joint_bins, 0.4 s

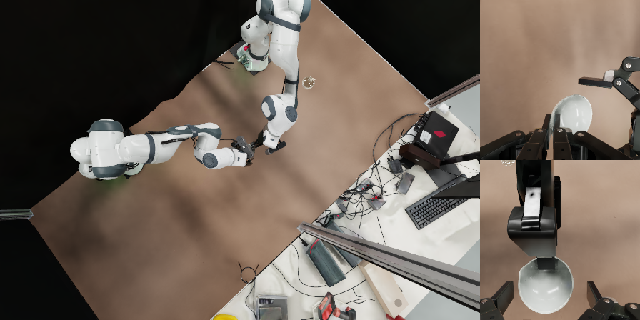R joints 24 23 28 -116 28 166 -58, 448 33 191, 12 56 -82, 98 -21 0, 88. L joints -7 17 -34 -118 -25 142 -9, 450 71 193, -11 -46 -88, -16 -87 47, 7. Camera 622 -183 1445, -13 12 -98, 66 75 0

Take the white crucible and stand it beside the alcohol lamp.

129 128 128 128 128 128 128 255 128 128 128 128 128 128 128 0
